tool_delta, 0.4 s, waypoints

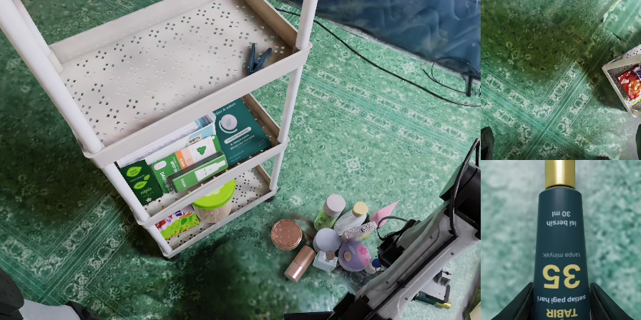R 420 930 153, 48 85 -22, -41 0 -91, 36. L -442 456 285, -1 89 46, 100 -2 6, 98. Camera 945, 0 87 49, 100 0 0

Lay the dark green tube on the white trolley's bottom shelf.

R528486444499498499495 L500500500
